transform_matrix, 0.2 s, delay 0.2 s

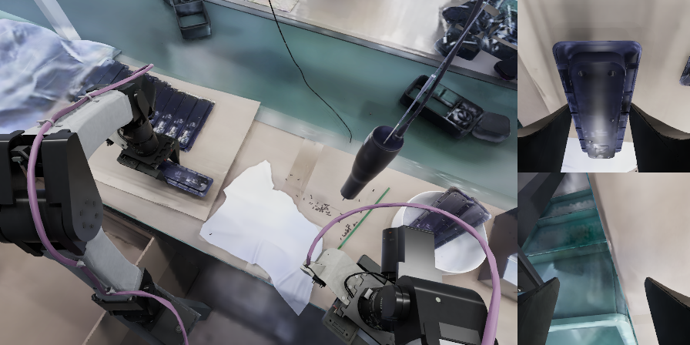R 200 -173 126, 0 8 -100, 99 -14 -1, 83. L 271 367 48, -5 5 -100, 99 13 -4, 55. Camera 106 3 703, 38 23 -90, 51 -86 0
right matrix: 0.142 0.990 0.003 0.200 0.987 -0.142 0.075 -0.173 0.075 -0.008 -0.997 0.126; gripper: 0.083
left matrix: -0.129 0.991 -0.047 0.271 0.990 0.131 0.052 0.367 0.058 -0.040 -0.998 0.048; gripper: 0.055

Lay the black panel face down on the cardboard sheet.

right matrix: 0.143 0.990 0.003 0.200 0.987 -0.143 0.075 -0.173 0.075 -0.008 -0.997 0.126
left matrix: -0.114 0.993 -0.018 0.279 0.991 0.115 0.071 0.385 0.073 -0.010 -0.997 0.034; gripper: 0.014
